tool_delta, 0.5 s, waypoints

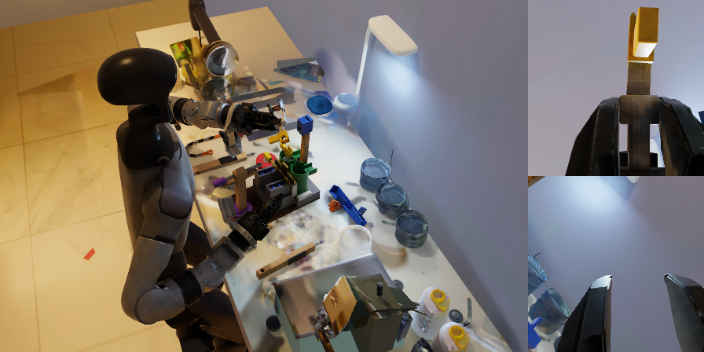R 31 840 686, 68 -32 66, 15 -82 -55, 29. L 30 768 840, 89 -19 -41, 34 88 33, 19. Camera 1028, 0 75 67, 100 0 0

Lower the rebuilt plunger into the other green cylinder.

R500500500500500500501 L436476441557458512481
